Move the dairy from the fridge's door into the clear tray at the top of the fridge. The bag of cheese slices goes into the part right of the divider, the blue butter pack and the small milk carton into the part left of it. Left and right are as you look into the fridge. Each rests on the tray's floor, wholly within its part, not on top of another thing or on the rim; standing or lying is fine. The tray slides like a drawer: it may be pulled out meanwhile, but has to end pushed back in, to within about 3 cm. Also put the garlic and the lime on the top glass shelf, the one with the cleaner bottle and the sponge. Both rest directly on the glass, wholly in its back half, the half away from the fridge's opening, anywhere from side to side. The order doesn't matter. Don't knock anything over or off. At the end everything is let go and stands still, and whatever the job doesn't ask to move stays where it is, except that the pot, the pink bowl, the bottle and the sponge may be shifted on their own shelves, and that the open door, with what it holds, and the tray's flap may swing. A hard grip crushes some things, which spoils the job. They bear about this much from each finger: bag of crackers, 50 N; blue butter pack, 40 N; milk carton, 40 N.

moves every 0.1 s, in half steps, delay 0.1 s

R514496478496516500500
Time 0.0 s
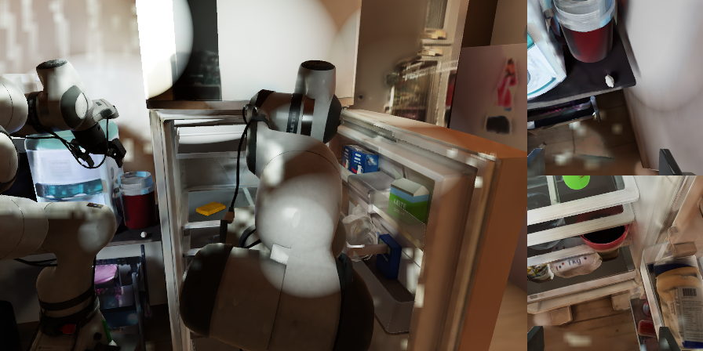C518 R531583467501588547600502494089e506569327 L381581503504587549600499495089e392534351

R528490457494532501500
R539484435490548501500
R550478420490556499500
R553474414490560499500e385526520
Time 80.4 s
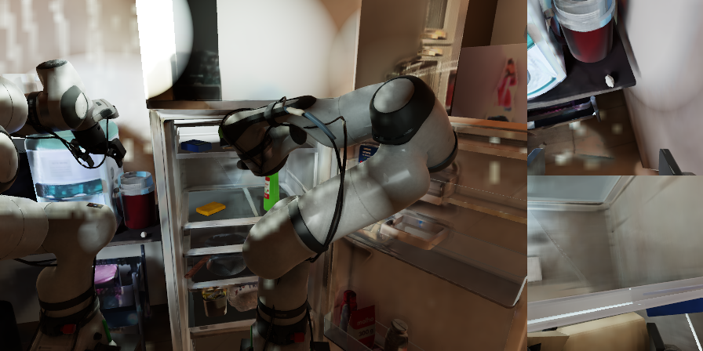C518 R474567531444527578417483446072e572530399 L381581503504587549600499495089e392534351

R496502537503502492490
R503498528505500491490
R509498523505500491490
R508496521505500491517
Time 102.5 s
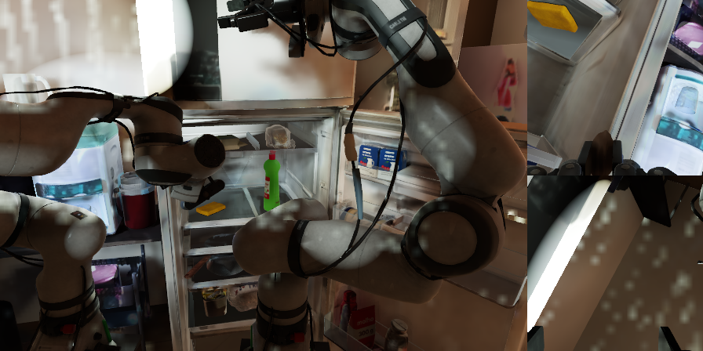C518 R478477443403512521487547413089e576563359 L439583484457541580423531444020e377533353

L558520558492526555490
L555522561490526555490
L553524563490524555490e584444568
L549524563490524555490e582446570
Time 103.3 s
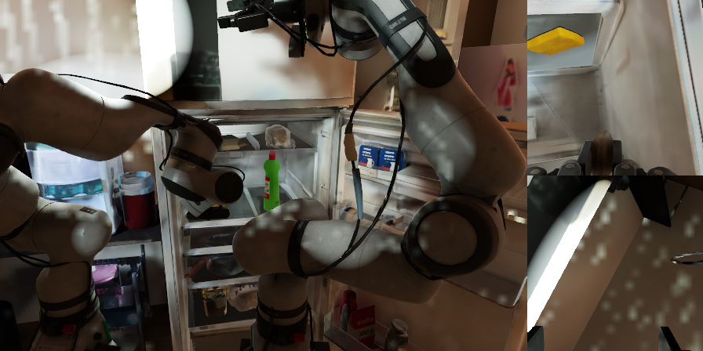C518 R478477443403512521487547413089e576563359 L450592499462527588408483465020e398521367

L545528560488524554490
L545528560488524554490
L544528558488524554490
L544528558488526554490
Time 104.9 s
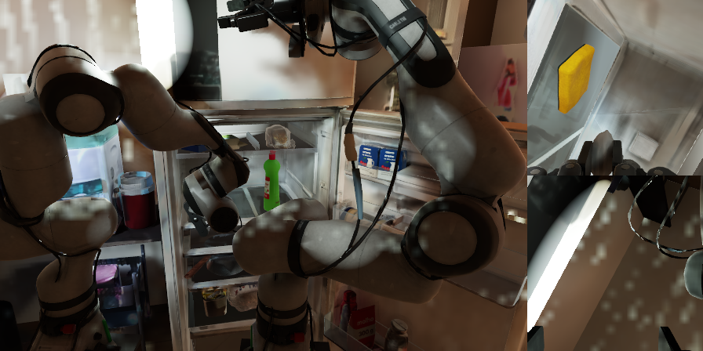C518 R478477443403512521487547413089e576563359 L462614523481521596457411512020e420513400

L529490531500512520490
L527488531500512520490
L527490531500512520490
L528490533500512522490
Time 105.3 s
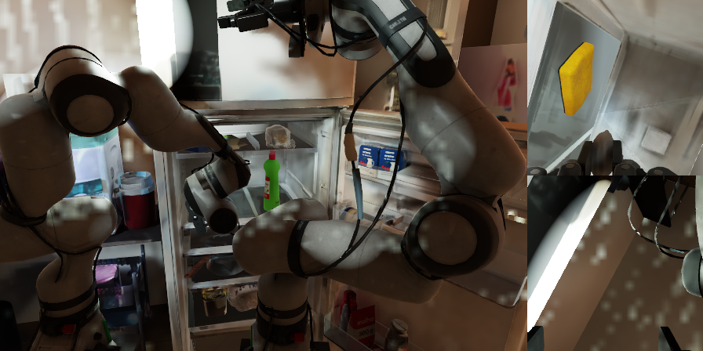C518 R478477443403512521487547413089e576563359 L463616525483522596466407516020e422513402

L528488533500512522490
L525484529504510518490
L523480526505508512490
L522478522507508509490
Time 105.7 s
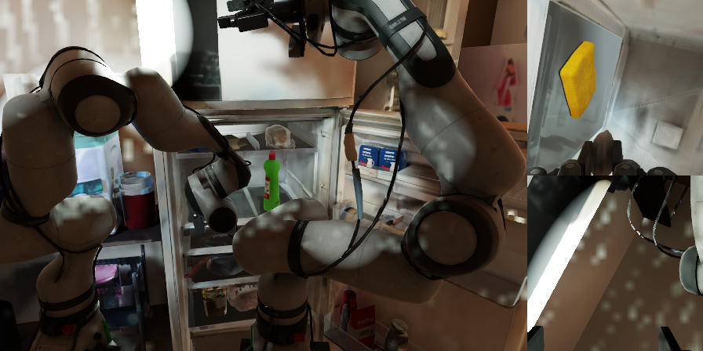C518 R478477443403512521487547413089e576563359 L464618527485524596474405519020e423514404

L522476520507506507490
L522476520507506505490
L520476520507504505490
L518478518506504503490
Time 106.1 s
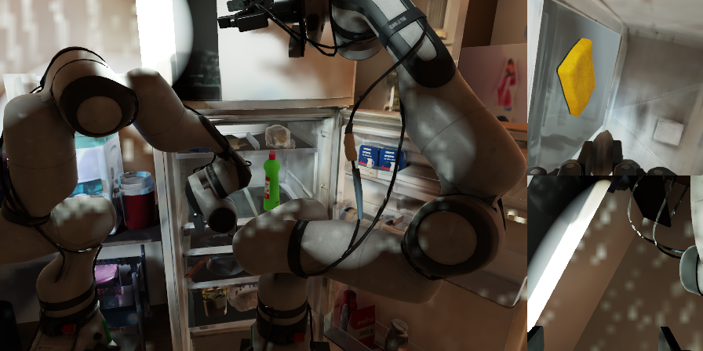C518 R478477443403512521487547413089e576563359 L466617529486523596476405519020e424514404

L511486513
L507492505
hold
hold
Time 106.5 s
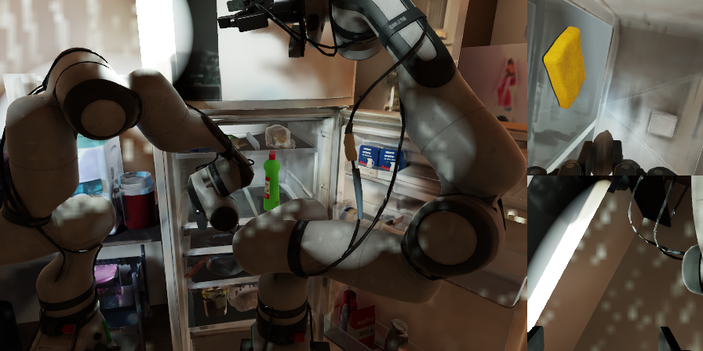C518 R478477443403512521487547413089e576563359 L467615530487520597478404517020e425515403

hold
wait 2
L503504514499508514490
L509504529501514528490
L512506541502520540490
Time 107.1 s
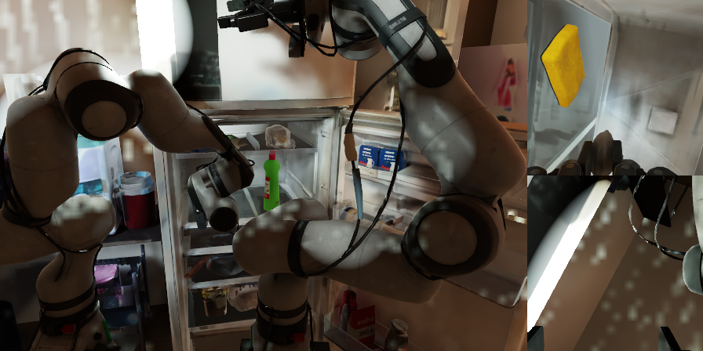C518 R478477443403512521487547413089e576563359 L468615531490520597484403518020e427516403

L515506547503520544490
L519508546503522548490
L523508544505522550490
L525508544505522550490
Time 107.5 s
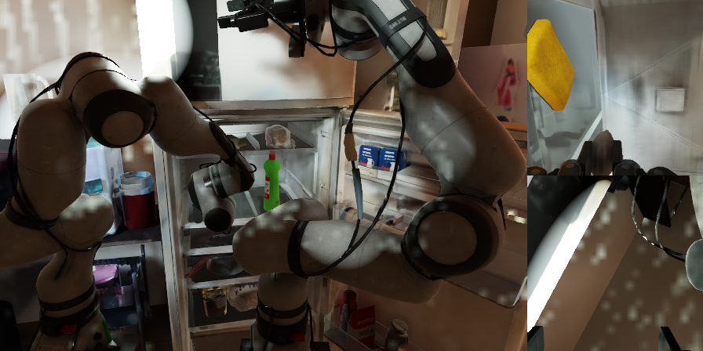C518 R478477443403512521487547413089e576563359 L469617537496518598505402518020e432518404

L527510543505522550490
L529510545505520550490
L529510547505520550490
L529512549503520550490
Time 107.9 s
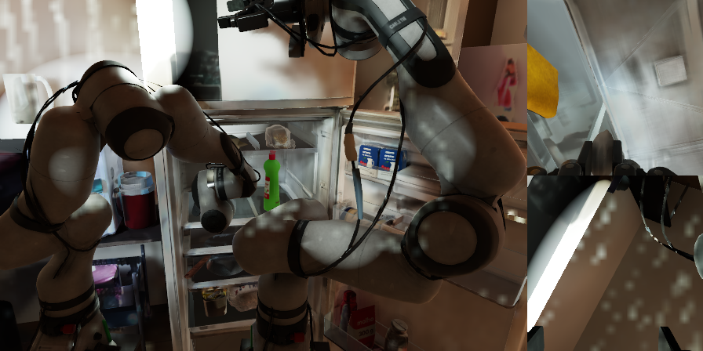C518 R478477443403512521487547413089e576563359 L473619544503517599536408515020e440524405

L529512549503518550490
L528512551503518550490e557556508
L530512553505518550490
L530512555505518550490
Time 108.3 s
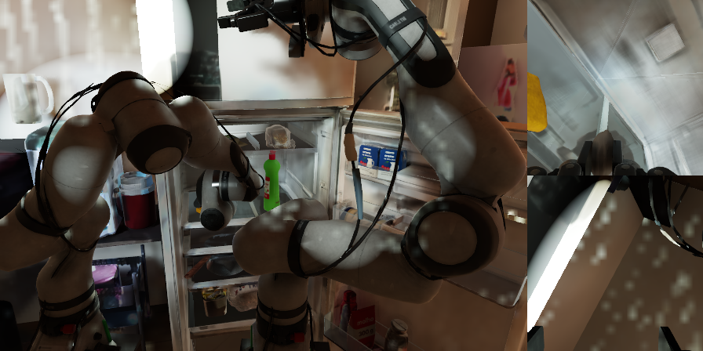C518 R478477443403512521487547413089e576563359 L475622550508518598560421510020e447531407

L530514555505518550490
L528516557505516550490
L529516561503516550490
L527516566503514550490
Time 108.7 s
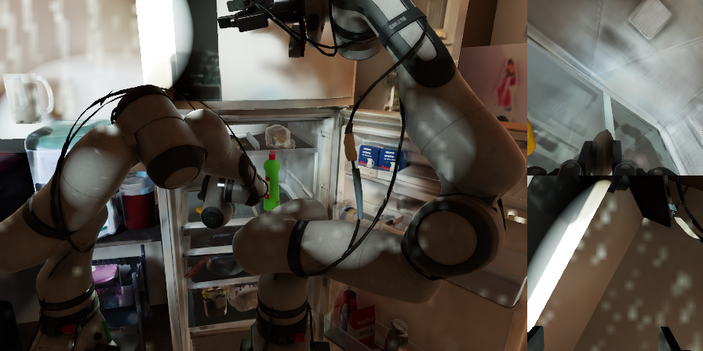C518 R478477443403512521487547413089e576563359 L477626557511520597578437504020e453537410

L526516570503514548490
L522520578503514548490
L519522582503514548490e542576552
L514524591503512546490e537580560
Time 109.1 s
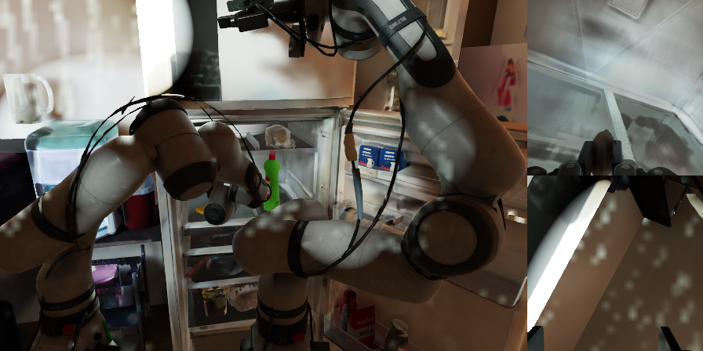C518 R478477443403512521487547413089e576563359 L478630566512523597592460498020e459546417

L512526595505512544490
L512520591504510538490
L511516587501510532490
L512506577501508524490
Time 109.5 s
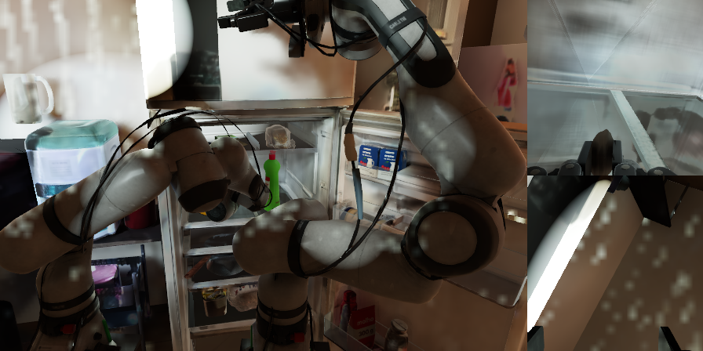C518 R478477443403512521487547413089e576563359 L476635580511524596599485493020e463556427

L511502569498506520490
L508504559496504517490
L507504551495504513490
L508504537497502508490e498522534
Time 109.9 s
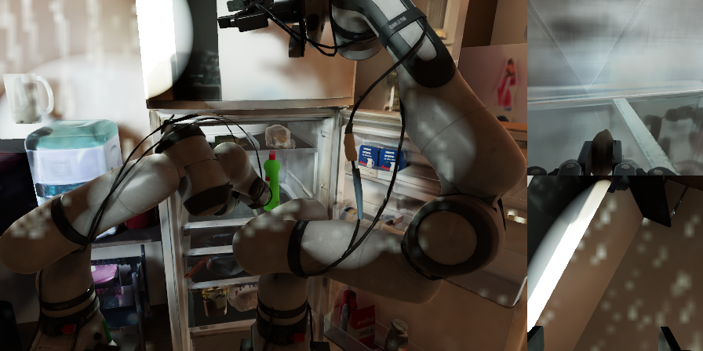C518 R478477443403512521487547413089e576563359 L475635588510526596599495491020e463561433

L507504531497502506490e497522528
L509504527496502504490
L507506525498502504490
L506506521
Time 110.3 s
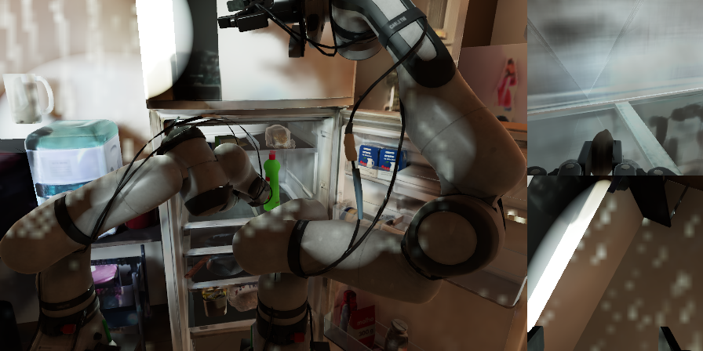C518 R478477443403512521487547413089e576563359 L475635593510528596599501489020e463563438

L504506522498500500490
L504506520498500502490
L502506522
L500506522496500502490
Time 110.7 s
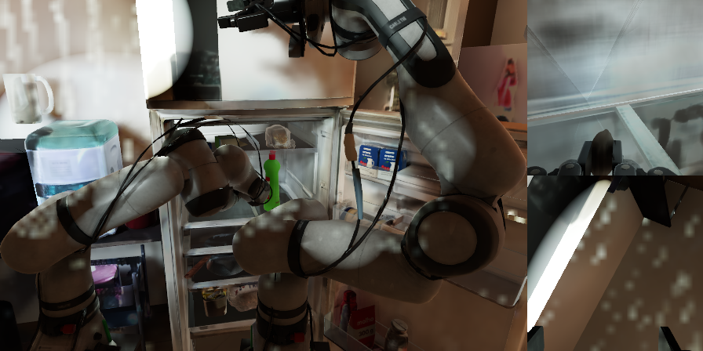C518 R478477443403512521487547413089e576563359 L475635595510528596599503489020e463564440

L502506518
L503506512
L505506508
L505506506
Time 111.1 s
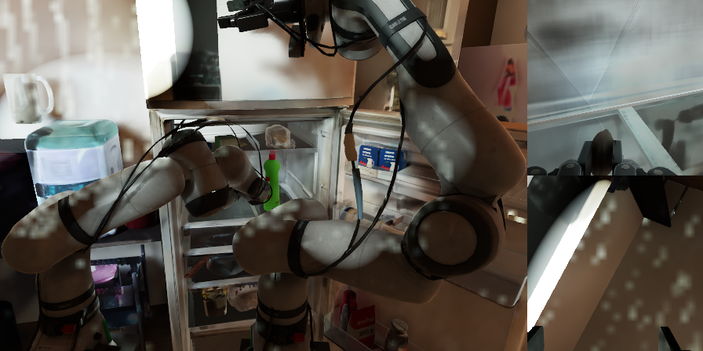C518 R478477443403512521487547413089e576563359 L474635597509528595599505489020e462565442

L504506504498500498535
L504506504498500498535
L504506504498500498535
L511494507502502496526
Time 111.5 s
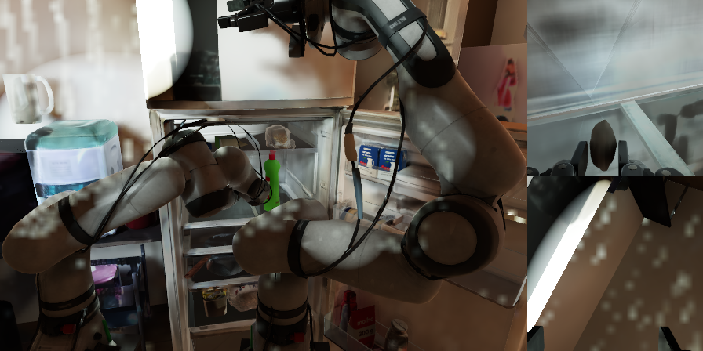C518 R478477443403512521487547413089e576563359 L473637597508529595599506490038e462566442

L517490504502502496517
L520490500502502496507
L518490500
L514490499
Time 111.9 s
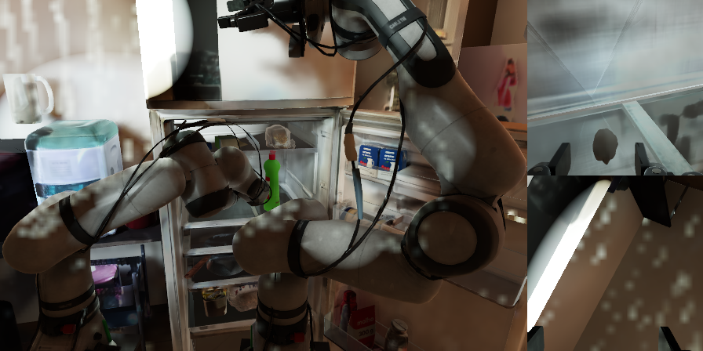C518 R478477443403512521487547413089e576563359 L473637598509529595599505489054e462566443

L510490499
L504490500
L502490500
L500490500
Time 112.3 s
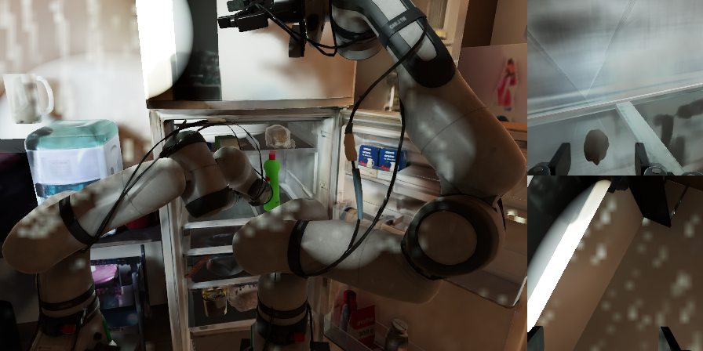C518 R478477443403512521487547413089e576563359 L475637598510529595599505489054e462566443

L498490500
L498490500
L498490500
L498492500
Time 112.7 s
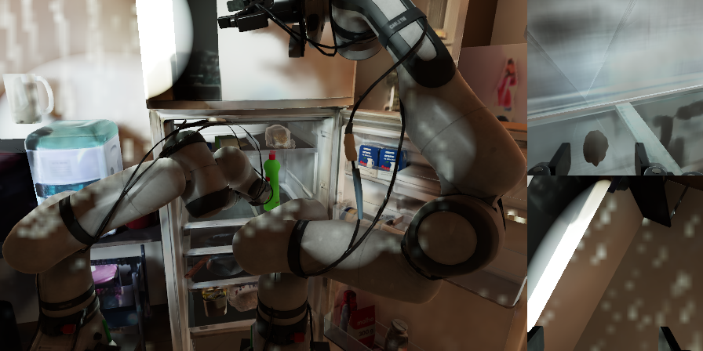C518 R478477443403512521487547413089e576563359 L475637598510529595599504489054e462566443

L500494498
L500496498
hold
hold
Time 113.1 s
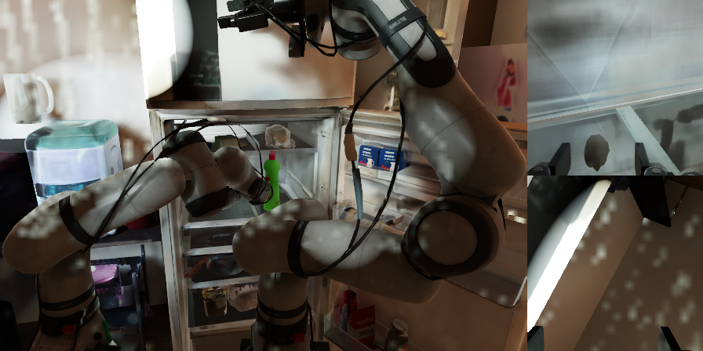C518 R478477443403512521487547413089e576563359 L475636598509529595599504489054e462566443

hold
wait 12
L495494476503498488500
L491486453505496475500
L492476428509498467500
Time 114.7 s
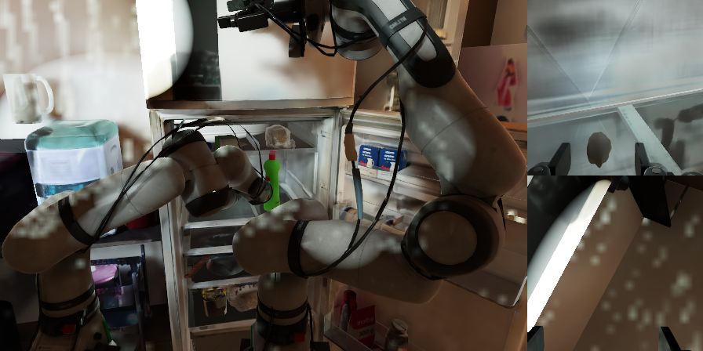C518 R478477443403512521487547413089e576563359 L474636597509529595600501490054e462565441

L494468410510500463500
L495468414509500467500
L501460413506500465500
L509452417506502463500
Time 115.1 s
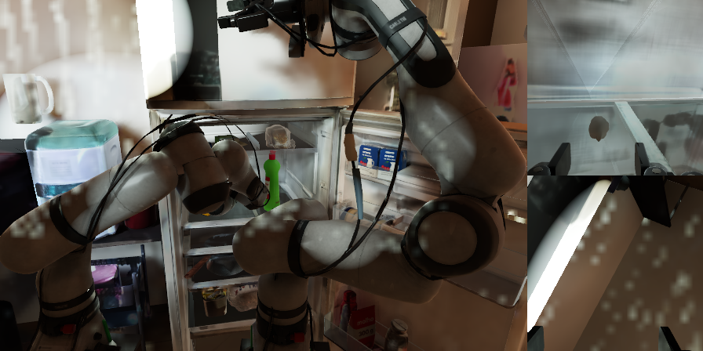C518 R478477443403512521487547413089e576563359 L474634585512525596599486491054e463558431

L514448420506502461500
L522446419506502457500
L528446419503500453500
L527452435504500459500
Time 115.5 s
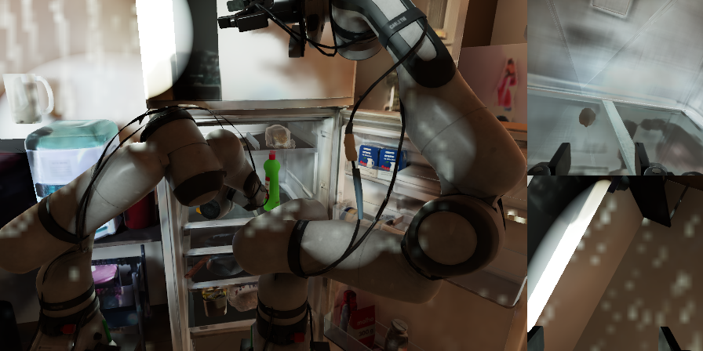C518 R478477443403512521487547413089e576563359 L477628571516521596594466491054e460548419

L531454436502500458500
L534456438499498452500
L536458438496496448500
L538460438494496444500
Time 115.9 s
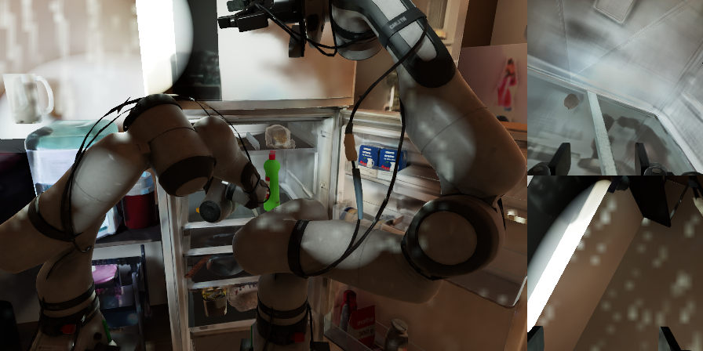C518 R478477443403512521487547413089e576563359 L482624560519520596584447495054e455539412

L536464442494494444500
L534468446492494445500e457452476
L531474452490492445500
L532476456490490445500
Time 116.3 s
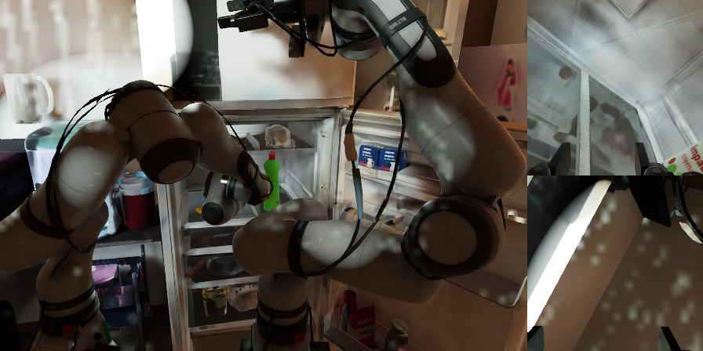C518 R478477443403512521487547413089e576563359 L487623550521522595568426502054e449532408

L530480461490488445500
L530482463490488447500
L529486467491488449500
L529490471489490451500
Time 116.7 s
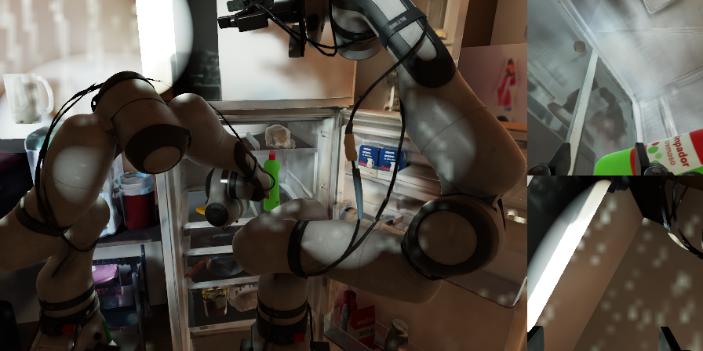C518 R478477443403512521487547413089e576563359 L490624543520525595549414512054e445528407

L528494475491490453500
L526496479491488455500e483484506
L524500481491486457500
L524502481491486457500
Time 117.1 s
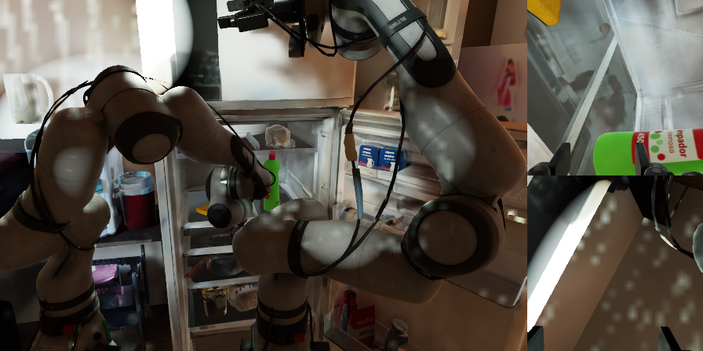C518 R478477443403512521487547413089e576563359 L493626537521530593529407523054e441525407

L524506481492486459500
L522508484492486459500
L519512488492484459500
L515514492492484459500
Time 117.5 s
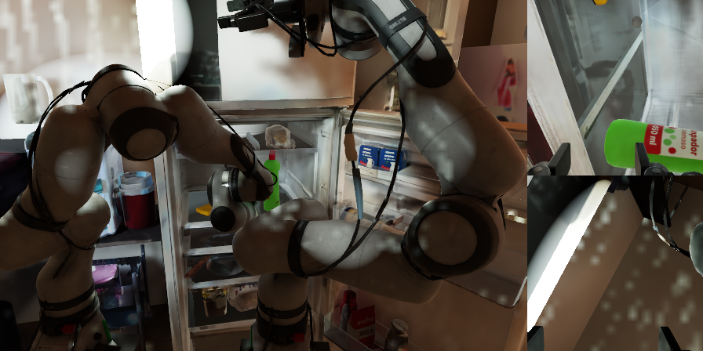C518 R478477443403512521487547413089e576563359 L496631530520535592506406534054e440524408

L514520497492482459500
L512522499492482461500
L510524503492480461500
L510526503492480461500
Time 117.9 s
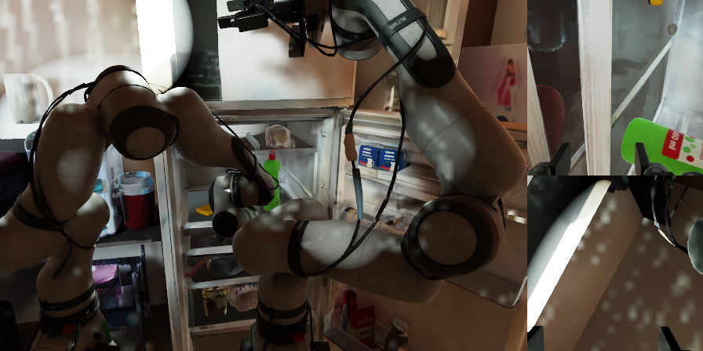C518 R478477443403512521487547413089e576563359 L497637527519539590488410541054e440524408

L509530505492478461500e525522507
L509532507492478461500e529524507
L509538511492478463500
L507546513492478463500
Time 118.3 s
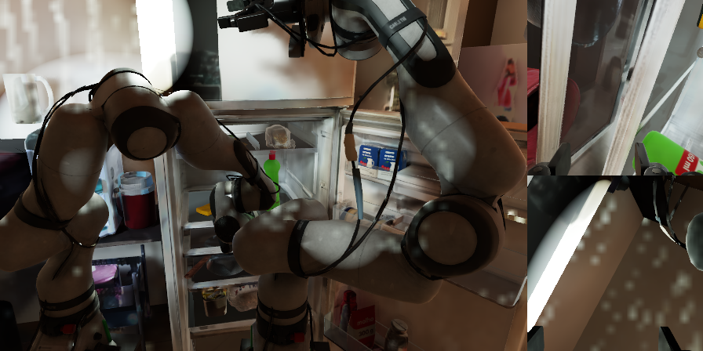C518 R478477443403512521487547413089e576563359 L497642523518542589467418546054e442525410

L506552519492478465500
L509556523492476465500
L511558527492476465500
L513560529492476465500
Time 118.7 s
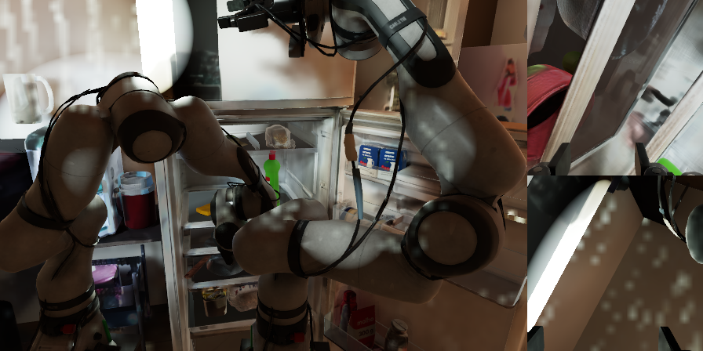C518 R478477443403512521487547413089e576563359 L495651521515546587445430546054e445528412

L513564531492476465500
L514566533490476465500
L512576535490474461500
L512582537488474459500e559572526
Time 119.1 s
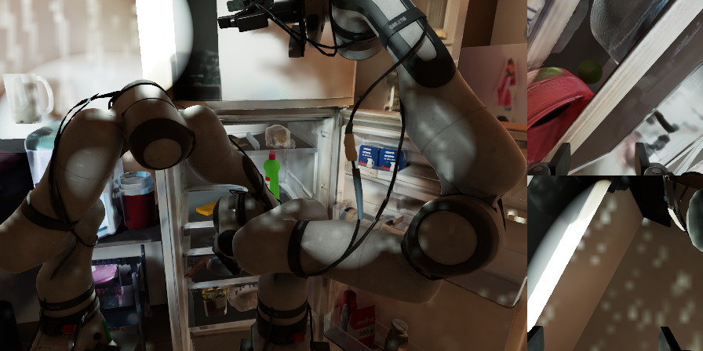C518 R478477443403512521487547413089e576563359 L494658521513549586430442543054e448531414

L510590539487472457500e561578530
L512594539489472457500
L514594541490474459500
L516588539492478465500
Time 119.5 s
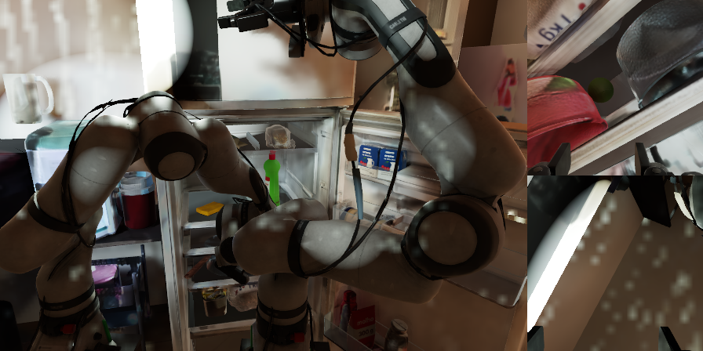C518 R478477443403512521487547413089e576563359 L493670523510553584412465533054e454538418

L518578538493482469500
L520556534496488478500
L520548532498492482500
L519542530498494484500
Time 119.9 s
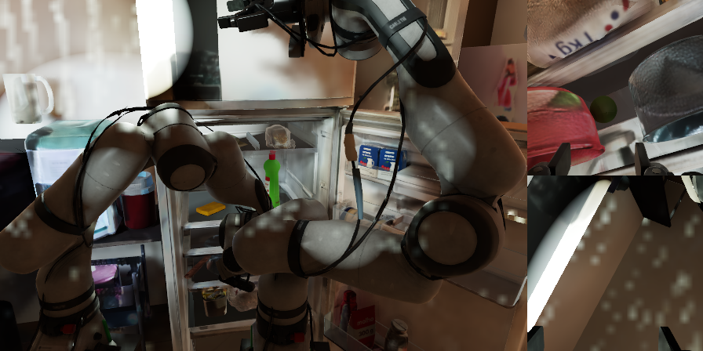C518 R478477443403512521487547413089e576563359 L492678525509554584406477525054e458544421

L517540528498494484500
L517538530499494486500
L515536531499496488500
L515536531499496488500e522546516
